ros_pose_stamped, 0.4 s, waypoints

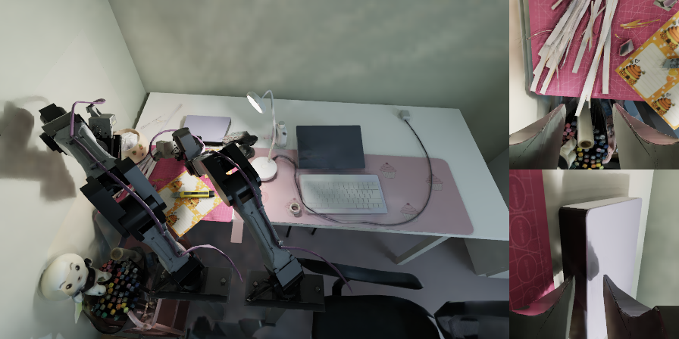R 501 229 31, 77 42 -48, 53 1 85, 26. L 262 400 175, 45 3 -89, 8 -100 1, 43. Camera -163 -49 856, 55 4 -83, 8 -100 1
right_pose: {position: {x: 0.5013, y: 0.2286, z: 0.0306}, orientation: {x: 0.528, y: 0.680, z: 0.467, w: 0.202}}
right_gripper: {position: 0.0255}
left_pose: {position: {x: 0.2618, y: 0.3997, z: 0.1747}, orientation: {x: -0.972, y: -0.042, z: -0.233, w: 0.006}}
left_gripper: {position: 0.0432}

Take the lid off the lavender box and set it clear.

right_pose: {position: {x: 0.5024, y: 0.2285, z: 0.0279}, orientation: {x: 0.528, y: 0.682, z: 0.465, w: 0.200}}
right_gripper: {position: 0.0170}
left_gripper: {position: 0.0434}
